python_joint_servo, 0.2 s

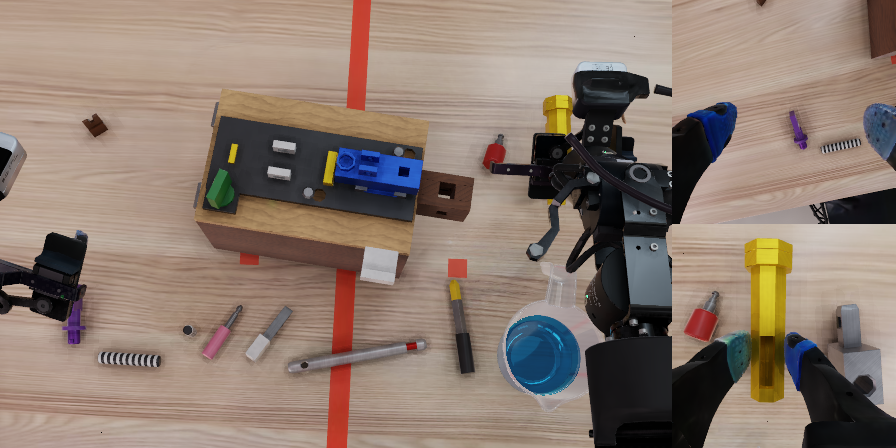R joints 28 16 -12 51 19 0 -46, 404 -211 55, 50 0 -87, 1 -100 1, 22. L joints 13 -52 -7 112 -51 -3 65, 269 261 181, 48 -10 -87, -26 -97 -3, 82. Camera 128 1 819, 24 1 -97, 6 -100 0
right.servo_j([0.490, 0.273, -0.212, 0.895, 0.332, 0.007, -0.806])
right.gripper.move(0.022)
left.servo_j([0.220, -0.916, -0.122, 1.951, -0.895, -0.045, 1.128])
left.gripper.move(0.082)

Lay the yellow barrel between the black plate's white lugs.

right.servo_j([0.487, 0.274, -0.205, 0.898, 0.336, -0.004, -0.812])
right.gripper.move(0.000)
left.gripper.move(0.081)
